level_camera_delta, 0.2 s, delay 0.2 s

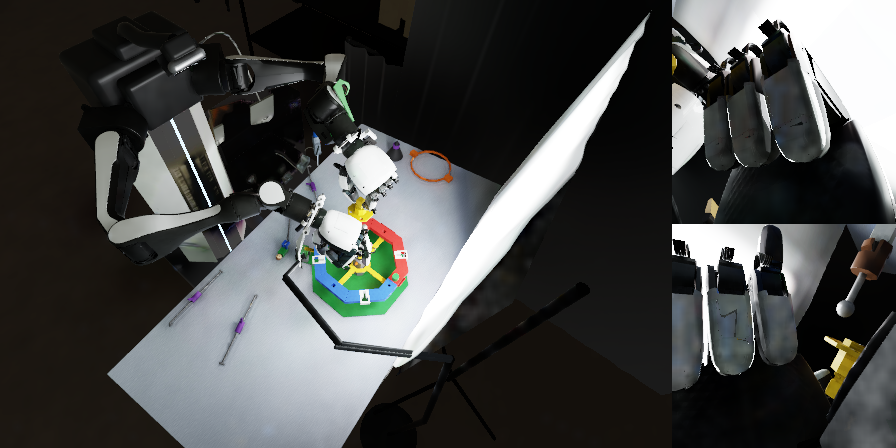R 19 792 410, 28 92 27, -92 17 37, 90, tips 35 125 70, 36 9 77, 23 74 8, 39 72 -5, 53 72 -17. L 58 696 506, -30 88 -38, 76 -2 -65, 14, tips 31 -93 69, 31 -52 72, 20 -74 9, 32 -73 -5, 47 -73 -20. Camera 1024, 0 84 54, 100 0 0

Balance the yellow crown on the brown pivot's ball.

R500500500500500500505t500499500i500501500 L507499484499501502486t500500500r500500500
